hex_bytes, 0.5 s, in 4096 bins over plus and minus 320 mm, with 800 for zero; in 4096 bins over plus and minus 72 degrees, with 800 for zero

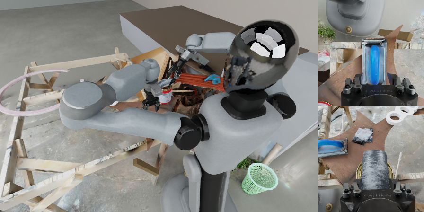R 68 621 874, -51 84 -20, -36 1 93, 65. L -41 655 598, 0 100 0, -88 0 -47, 58. Camera 785, 0 70 71, 100 0 0

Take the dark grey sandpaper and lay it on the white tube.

7F080481C7FE7FD800C3A7FF8038EF7FE8008026F6
